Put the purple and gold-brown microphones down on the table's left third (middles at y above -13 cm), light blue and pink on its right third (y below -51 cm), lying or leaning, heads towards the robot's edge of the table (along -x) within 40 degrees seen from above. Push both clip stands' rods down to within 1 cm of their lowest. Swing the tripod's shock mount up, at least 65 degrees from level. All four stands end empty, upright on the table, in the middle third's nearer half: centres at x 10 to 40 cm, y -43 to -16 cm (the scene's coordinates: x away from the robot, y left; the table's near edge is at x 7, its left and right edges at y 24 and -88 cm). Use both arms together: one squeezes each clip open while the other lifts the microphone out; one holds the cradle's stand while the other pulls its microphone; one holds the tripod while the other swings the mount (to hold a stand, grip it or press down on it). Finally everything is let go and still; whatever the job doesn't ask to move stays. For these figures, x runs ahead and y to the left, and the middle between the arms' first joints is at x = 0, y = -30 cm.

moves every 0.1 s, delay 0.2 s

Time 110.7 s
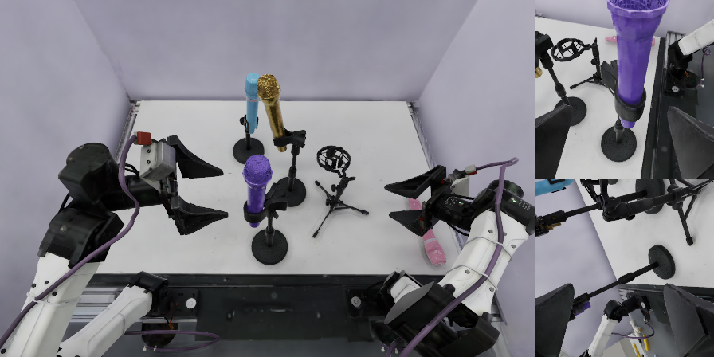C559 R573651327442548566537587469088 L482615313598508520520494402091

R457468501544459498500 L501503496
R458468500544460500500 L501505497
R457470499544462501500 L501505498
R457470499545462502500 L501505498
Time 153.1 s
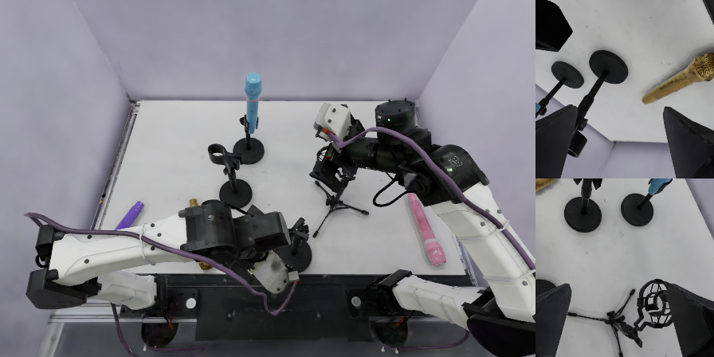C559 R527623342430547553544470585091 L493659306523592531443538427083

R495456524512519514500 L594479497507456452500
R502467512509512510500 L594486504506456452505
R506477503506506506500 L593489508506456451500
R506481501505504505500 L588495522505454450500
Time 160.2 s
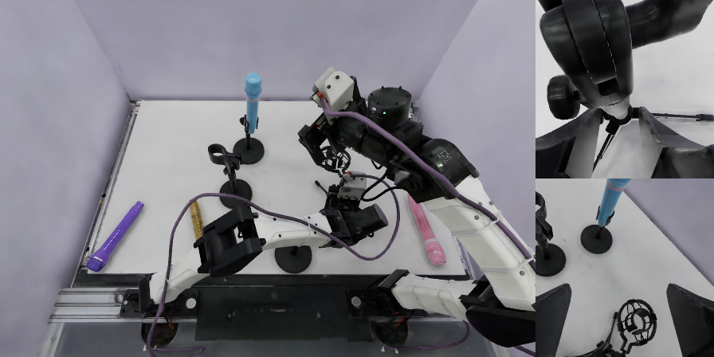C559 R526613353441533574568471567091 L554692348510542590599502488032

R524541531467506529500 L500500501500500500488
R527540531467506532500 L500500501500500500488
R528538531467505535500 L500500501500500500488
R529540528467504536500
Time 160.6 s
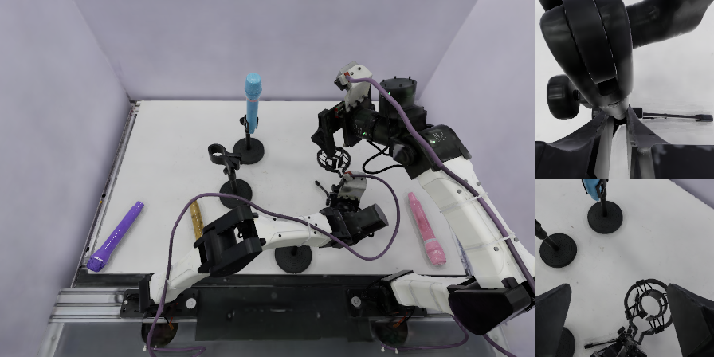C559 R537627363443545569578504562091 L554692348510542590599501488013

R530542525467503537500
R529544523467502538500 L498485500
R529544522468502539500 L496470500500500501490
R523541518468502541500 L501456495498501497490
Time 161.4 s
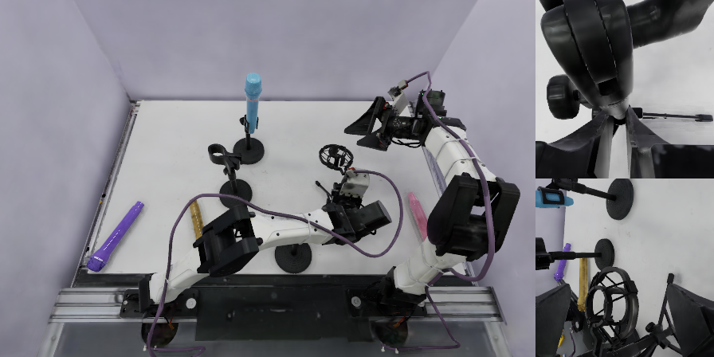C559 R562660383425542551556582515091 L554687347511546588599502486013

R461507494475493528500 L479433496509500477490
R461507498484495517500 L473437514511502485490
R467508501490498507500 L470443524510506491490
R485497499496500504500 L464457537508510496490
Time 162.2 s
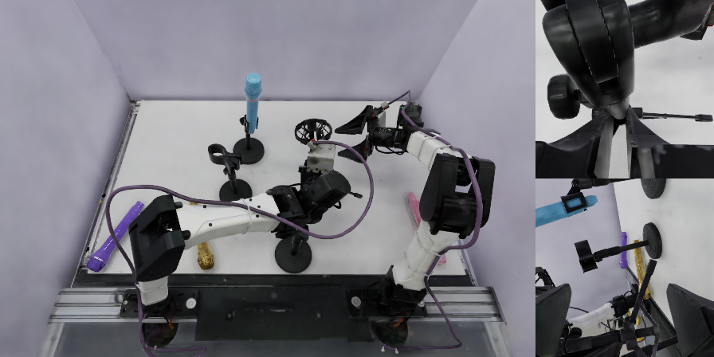C559 R553668384413530539526595485091 L535664353528542587596485477013

R500490496 L492553536506529509490
R500490496 L505548530509528506490
R500490496 L516540526512526504490
R500490496 L521527513511519500490
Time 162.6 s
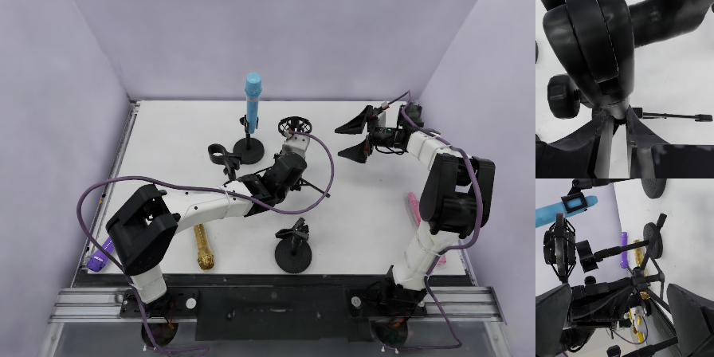C559 R553668384413530539526595484091 L521679365536549580592495461013

R500491496 L521515504510512496490
R500494496 L518506502509507494490
R499498497 L514509501506504494490
R499502499 L510512501505503495490
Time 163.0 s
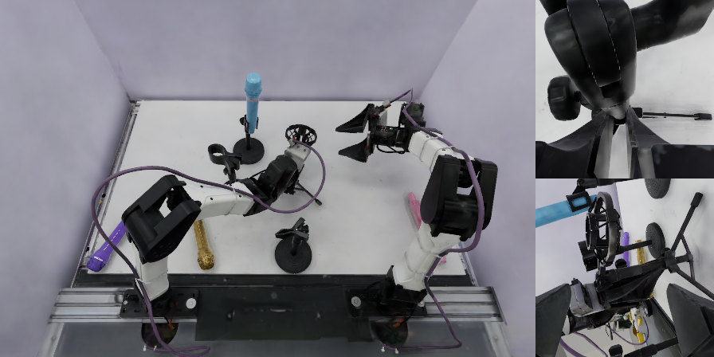C559 R553665383413529539526596486091 L522690368545548575585502447013

R499502500 L508515500503502496490
L507508499502502497490
L507501499502502498490
L506501499
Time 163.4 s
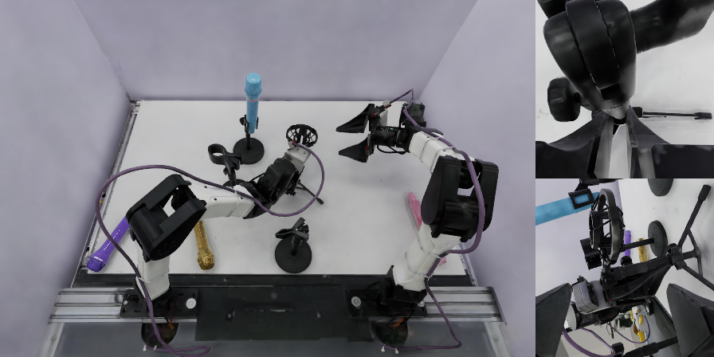C559 R553665383412529539525596486091 L523691369548544576584501446013

L506502498
L506502499
L506502499
L506502499
L506502499
L506502499
L506502499
L505502499
L504501498
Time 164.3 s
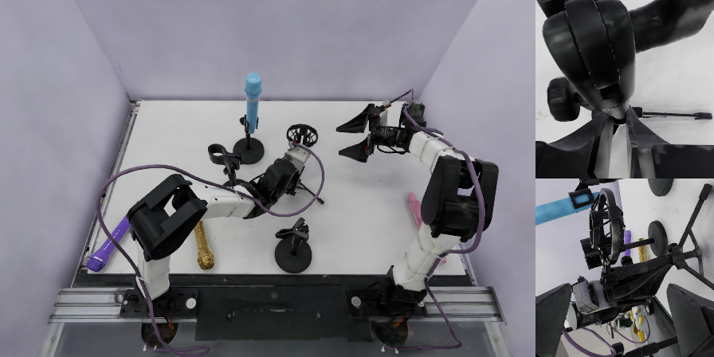C559 R553665383412528539525596486091 L524691369548544576584501446013

L502501498
L501501497
L500501498
L500501498
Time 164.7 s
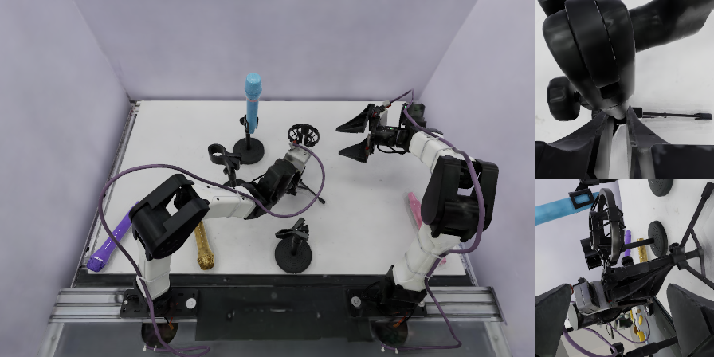C559 R553665383412528539525596486091 L525691370549542576584501445013

L500501499
L500501499
L500501499
L500502499
L500501499
L500501499
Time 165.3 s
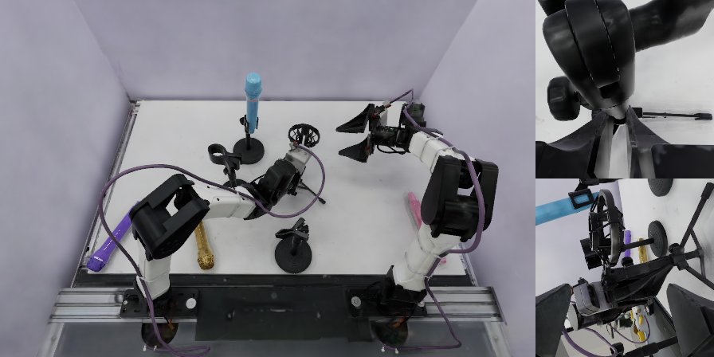C559 R553665383412528539525596486091 L525691369549542576584501445013

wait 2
R493506507500500499495
R485512514500500498495
R478511520501500498485
R471506522503500498489
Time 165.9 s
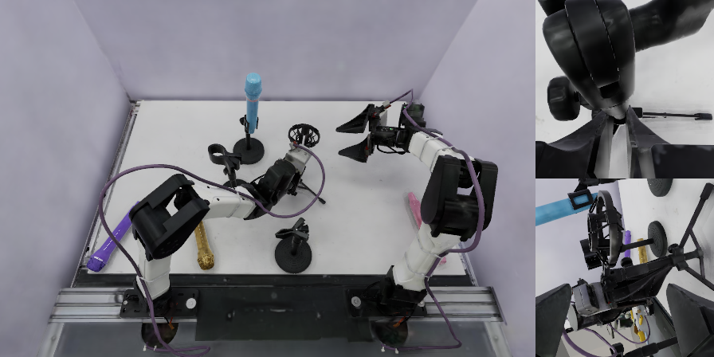C559 R553666383412528539525596485089 L525691369549542576584501445013

R470500521504500498483
R473498520505501498490
R477500519504501498487
R480502516503501498493
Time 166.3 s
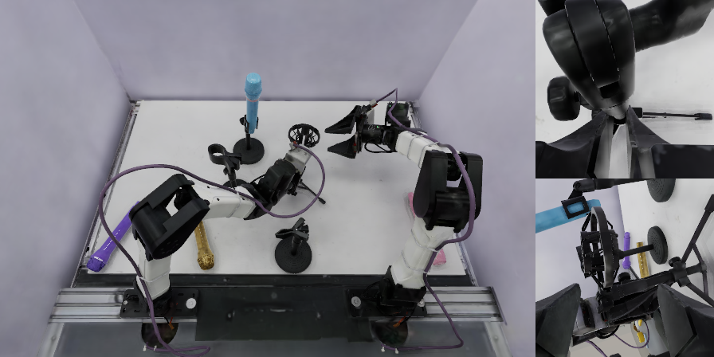C559 R545669388411528536525596486071 L525691369549542576584501445013

R483503513502501498494
R485502511
R489500508
R491499506501501499500
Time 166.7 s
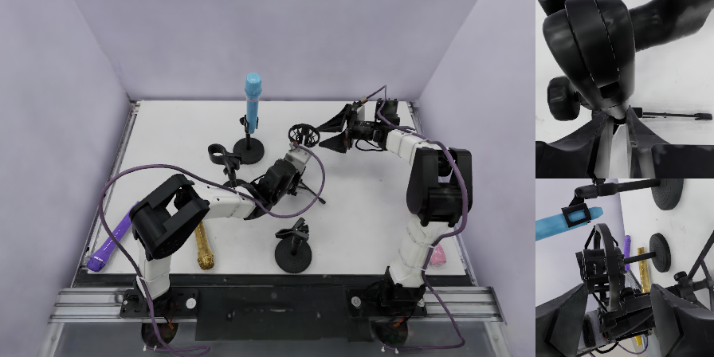C559 R539669391411528535525596488060 L525691369549542576584501445013

R495498503
R496498500
R498498498500500499500
R500497497
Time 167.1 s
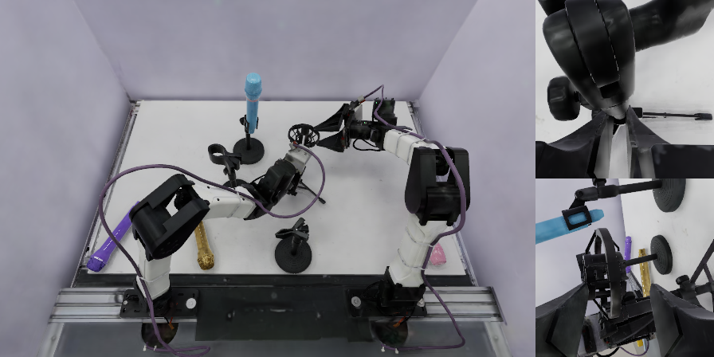C559 R538669392411527535525596488060 L525691369549542576584501446013

R500497497500500499460
R500497497499500499460
R500498497499501499460
R500498497500501499478
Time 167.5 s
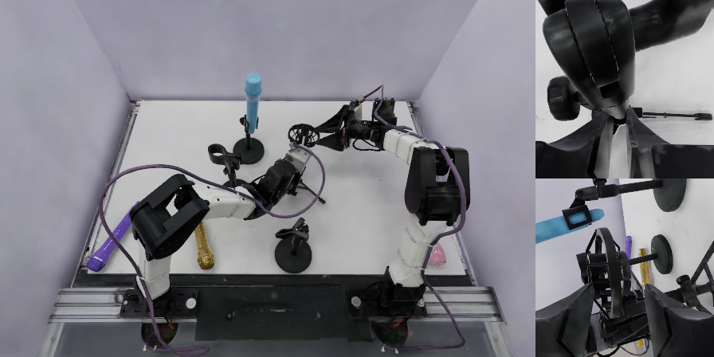C559 R538669391410527535524596488035 L525691369549542576584501446013

R500497498500501499483
R500499497500501499490
R500499498500501499490
R500499498500501499490
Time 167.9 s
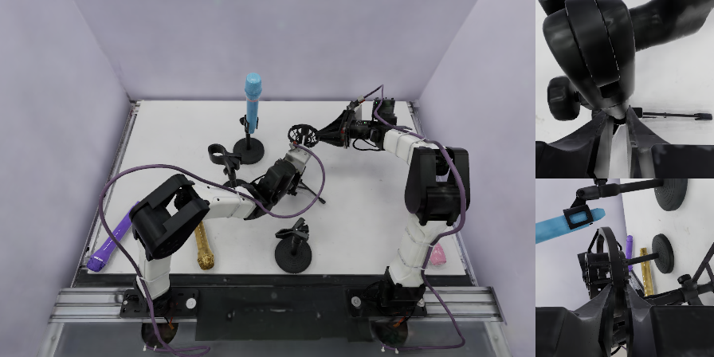C559 R538669391410527535524596487010 L525691369549542576584501446013

R500492500509502496490
R500485503518503493490
R499477503527502492490
R496469504536500491490
R495463503542498490490 L498501501
R493459502545497490490 L498501501
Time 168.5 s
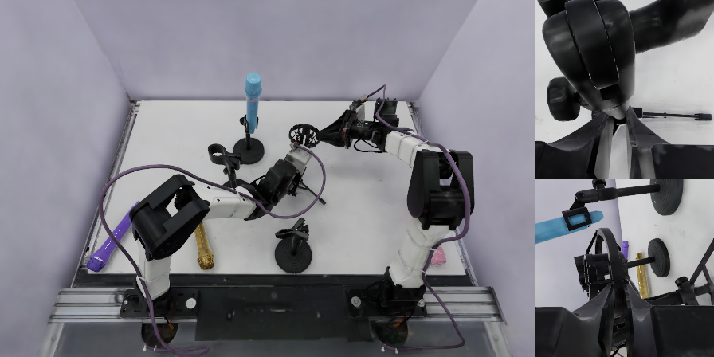C559 R539668391413529540528596492011 L525691369549542576584501445014

R492459499545497489490 L498501501
R491459497545497490490 L498501501
R491460494545497490490 L498501501
R490461492545497490490 L498501501
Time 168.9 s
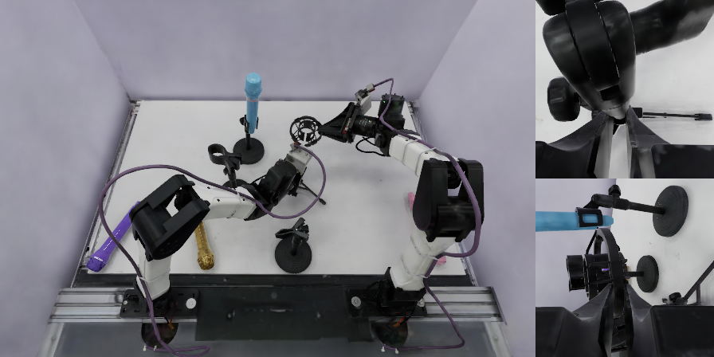C559 R539660390415523548536591519011 L525691369550542576583501445013

R490462490545497490490 L498501501
R489464488544497490490 L498501501
R489465485544497490490 L499501500
R489467484544497489490
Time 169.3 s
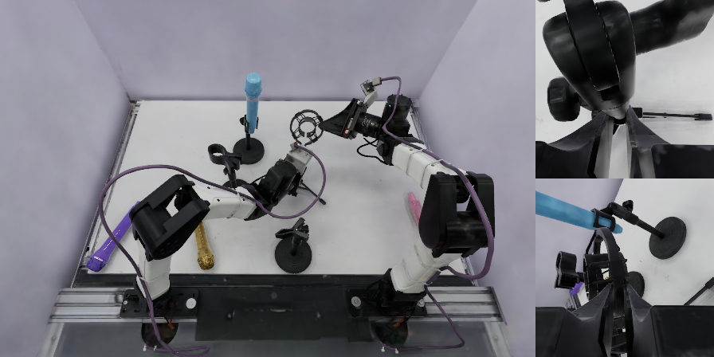C559 R539652388417513555543578546011 L525691369550542576583501445013

R489468482544498489490
R489470480544498489490
R489472478544498490490
R489474478543498490490
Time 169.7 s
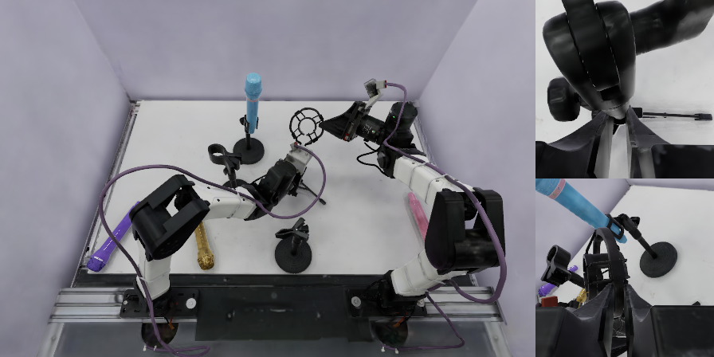C559 R537645383419503558549556567011 L525691369550542576583501445013

R490478477541498491490
R490481476540499491490
R491487480533498492490
R492492484525498493490
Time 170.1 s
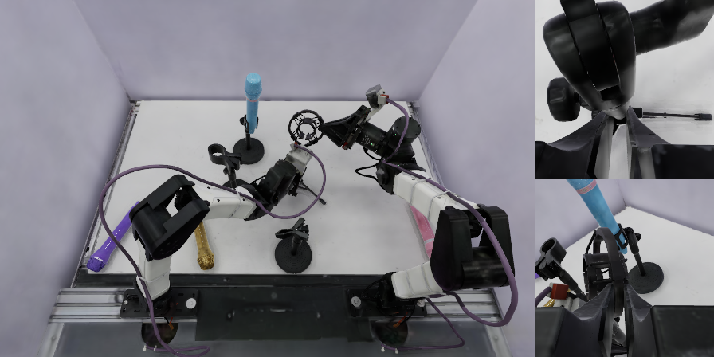C559 R536640376419491557553529580011 L525691369550542576583501445013

R494499493514497495490
R496505499506496496490
R497506501504496496490
R497506501504496496490
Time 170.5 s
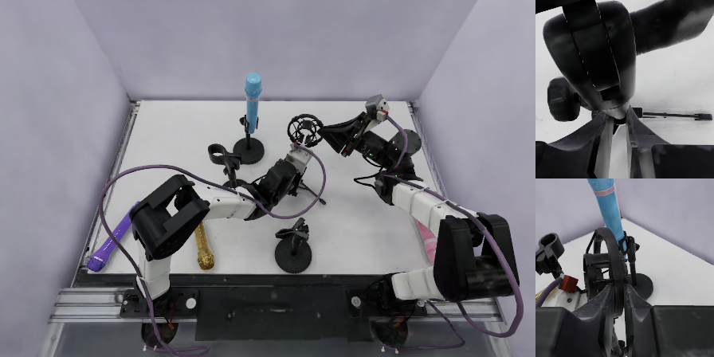C559 R535639372418485555554514583011 L525691369550542576584501445013

R496505501504496496490
R496506501504496496490
R497506501504496496490
R497505501504496497490
R497506501503497497490
R498506501
R499506501
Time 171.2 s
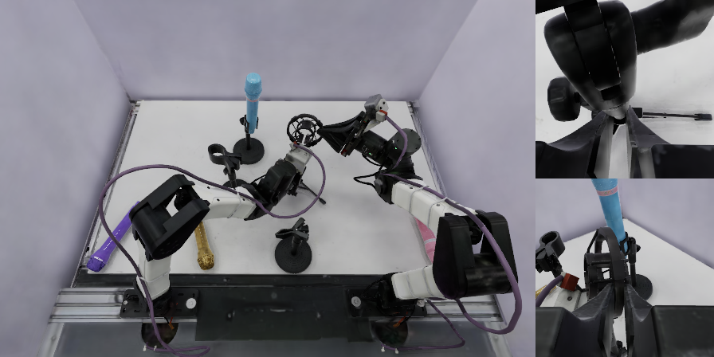C559 R534639372417484553552510585011 L525691369549542576584501445013

R500506501
R500506501
R500506501497501500490
R500506501497501500490
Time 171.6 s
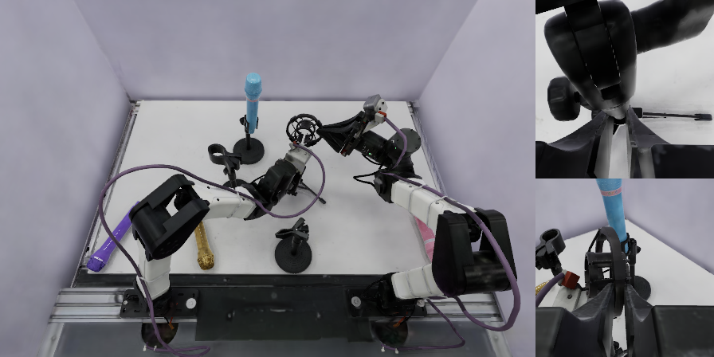C559 R534639372415484551551506586011 L525691369549542576584500446013

R500506501497501500532 L499501500500500501533
R500506501497501500532 L499501500500500501533
R500505501496501501528 L499501500500500501529
R501495499497501503500 L502494503503500498500
R501486499500501504500 L503491505504499497500
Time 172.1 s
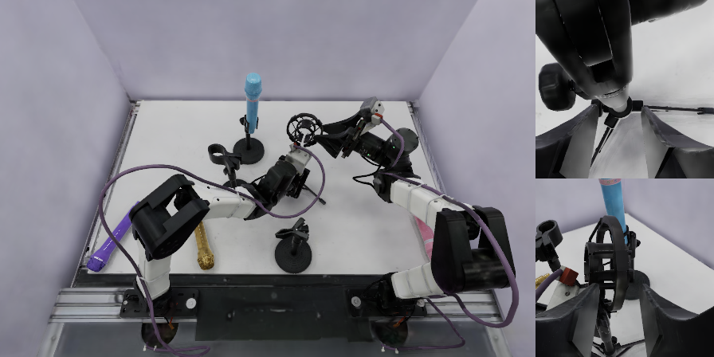C559 R534643372415488550550506586041 L524694368549546574583501445044

R501485499501501504500 L503490505504499497500
R501485499502501504500 L504490505504499497500
R501485499503502503500 L497488496503498498510
R501486500504502502500 L490486486502497500510
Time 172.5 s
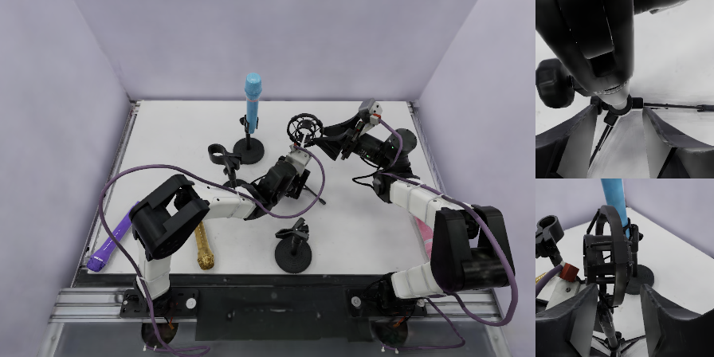C559 R534644372414489551550510586042 L524694368549546574583501445045

R501488500504502501500 L478482471501497502529
R501492501503501501500 L472473461500497501522
R500497502 L470462459502500503521
L470460462504502507507
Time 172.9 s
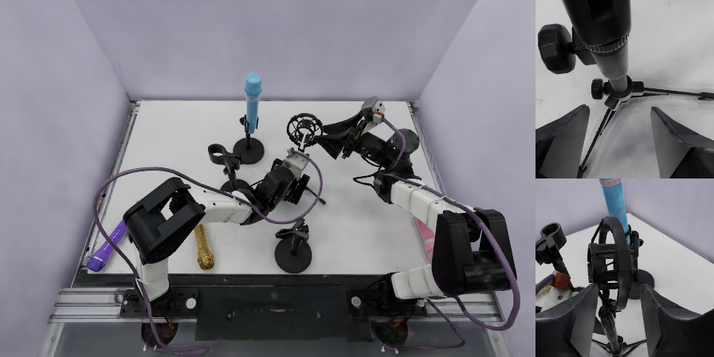C559 R534641372415486551550509586042 L521693363548546575583502445067

R507497491503498500510 L479443477505507508506
R514494481505496500510 L487430489505512509500
R530499471504496499535 L484423501504515509500
R542505463502497498529 L481418508504517508500
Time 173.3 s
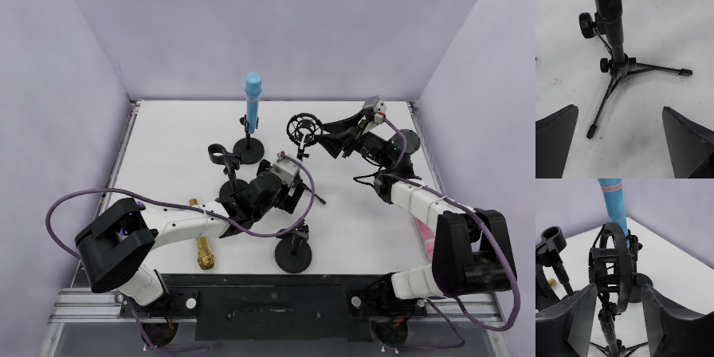C559 R534640371415484551550508586048 L515677353551542575581505442081

R541507462501499498523 L464433516500516508505
R530507462500500499500 L453449519496517508505
R504505477495509502500 L448479529490517507506
R485504491491518504500 L449500535485517506500
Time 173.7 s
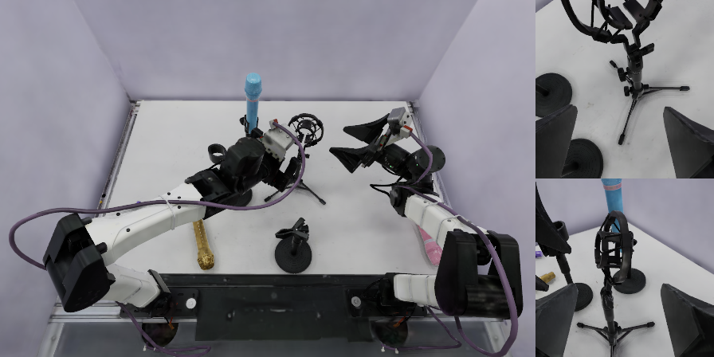C559 R547638363417481553553504585081 L509651358558538572575509434085

R470490499492523504505 L450509539484518502500
R468482506493527502505 L454512542484519498500
R472490513490530498506 L455514543487522493500
R474493518489531495500 L456511544491523489500
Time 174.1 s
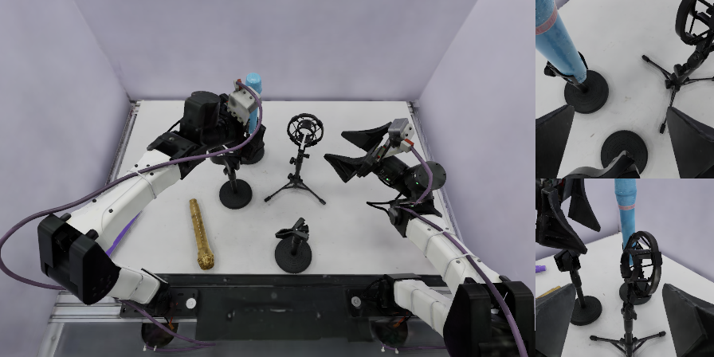C559 R539630354422475558559504581084 L489646375561545565571505429089

R470514525484532489500 L463518543496527487500
R466532531481533484500 L469525542499529486500
R462537533480535481500 L478541532503532487500
R462534531482536480500 L484552523506533487500
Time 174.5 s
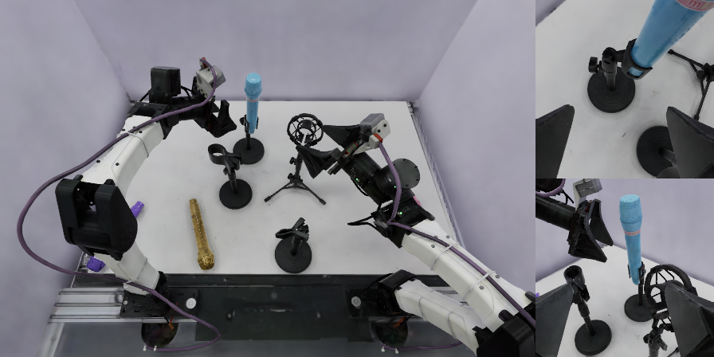C559 R523622352434477572572509569088 L471651394572545553562493422089

R462532530483538484500 L492567505507532488500
R465523529487540488500 L499577493507530488500
R468527534490541491500 L519565490511526490500
R471534537491541492500 L536551492515524492500
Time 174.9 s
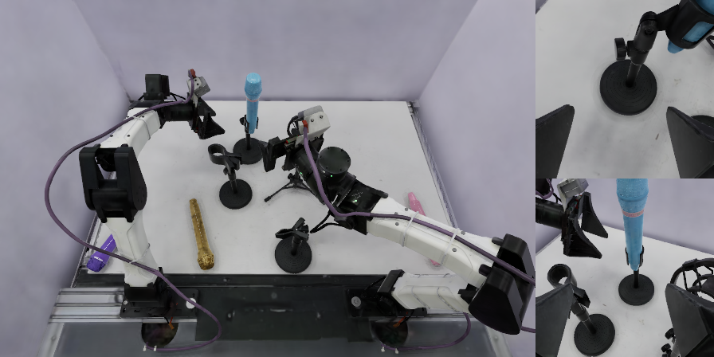C559 R504628359454499589588508546088 L464671404587537534541489409089

R489533549493536493500 L536533495510515496500
R503527558495531495500 L531519500506508499500
R508515550497517496500 L517501498502504498500
R505505540499507497500 L501490497500502497500
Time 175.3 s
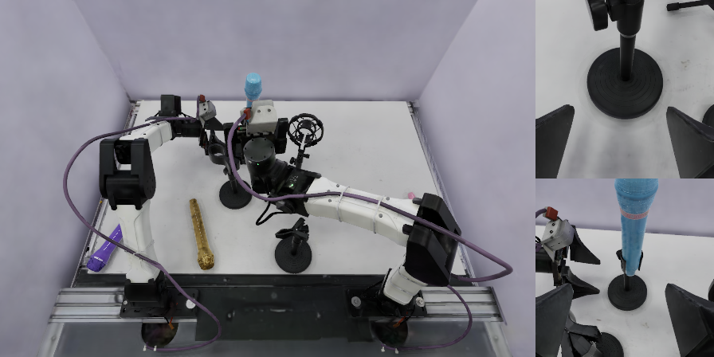C559 R490635370485507599599506515088 L469688404592531522525496403089

R504500518500501498500 L496491496498501497500
R500497503500499500500 L496493495497501498500
R498501499 L497493495497501498500
R498502499 L498493494497502498500
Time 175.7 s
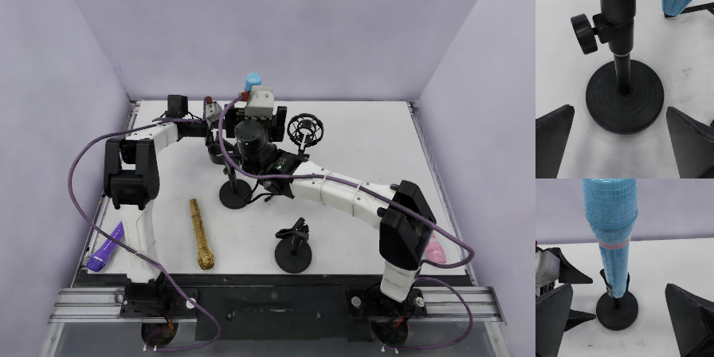C559 R493635381497506600600507502088 L473688404593530521522500402089

R498502499 L498493494497502498500
R498501499 L498493494497501498500
R498502499 L498492496498501497500
R498502499 L499491498
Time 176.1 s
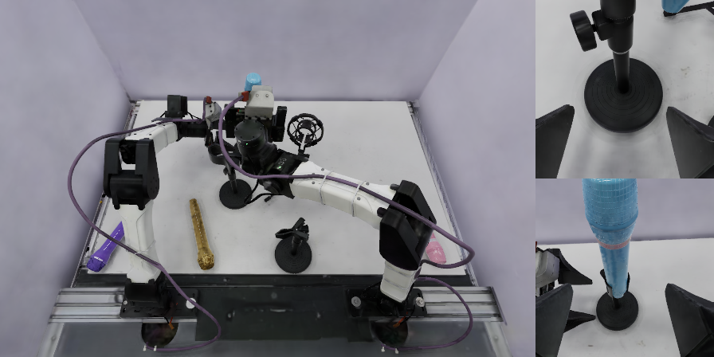C559 R493635381497506600600507502088 L472688404593530521522499403089

R498502500 L500491498
R499502500 L501492499
R499501500 L501493500
L501494500
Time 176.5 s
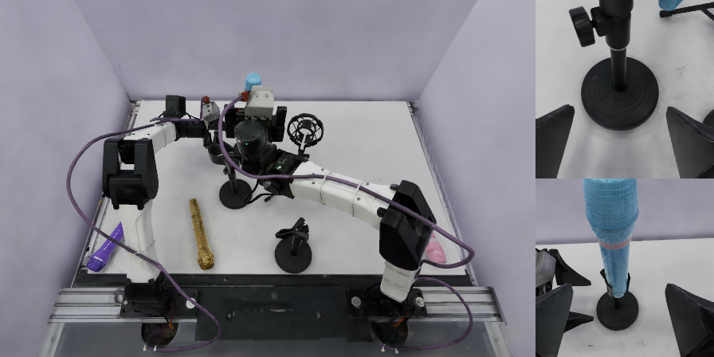C559 R492635381497506600600507502088 L472688403594529520522497402089

L501495501
L501496501
L500497501
hold
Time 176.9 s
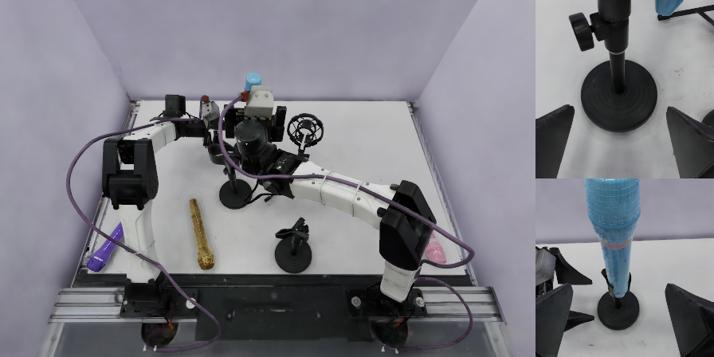C559 R492635381496506600600507503088 L472687403594528519521497402089

hold
hold
hold
hold
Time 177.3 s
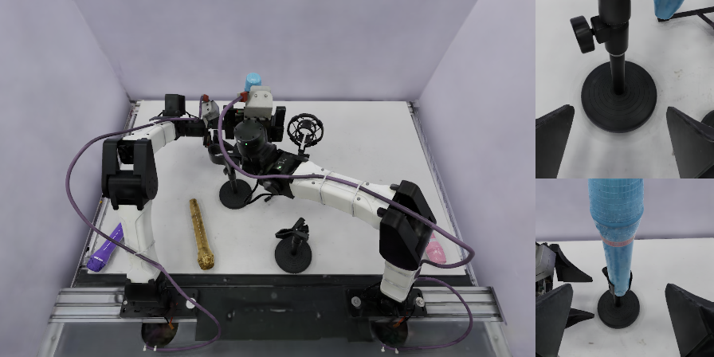C559 R492636381495507600600507504088 L472686403594528519521497402089

hold
R499505510499500498500 L508510504500499502492
R497512520498498496500 L516519507500498503492
R496513528497498496484 L525521510500498503474
R495517535497498496484 L530525511500498503479
R495520536497499496477 L533524512500498503468
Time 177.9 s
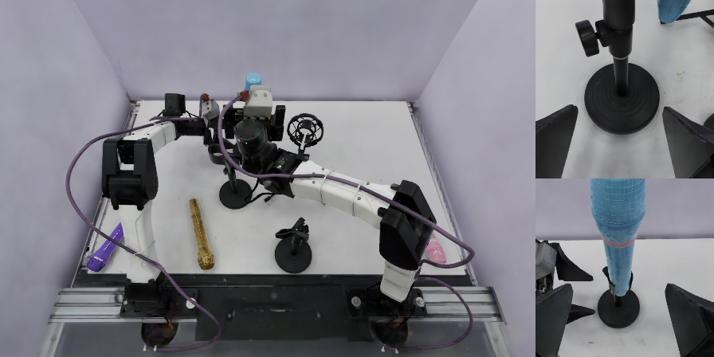C559 R491635382494507600600506505087 L473685404594528521522498402079

R493520533497499496488 L530524515500497502482
R492516528497499497487 L524527515499497502481
R493512525498499498495 L520529513498497502492
R495510520499499499500 L516529509497498502494
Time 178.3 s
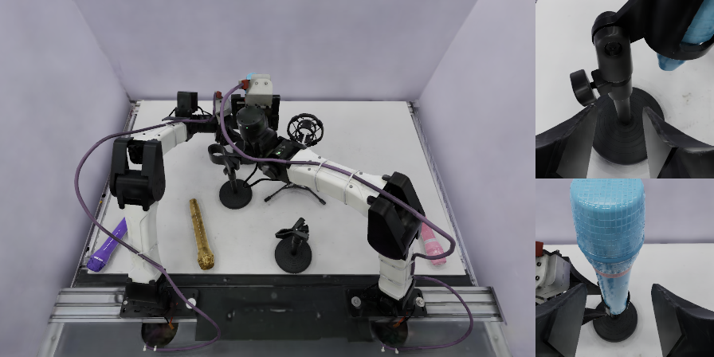C559 R492637391495509599600505505062 L482684406594527521521503402044

R496509517 L515529505497498502500
R495506511501500500500 L510525501496499502500
R494501506502501501500 L505523498496500502500
R495501503502501501460 L502523496495500502462
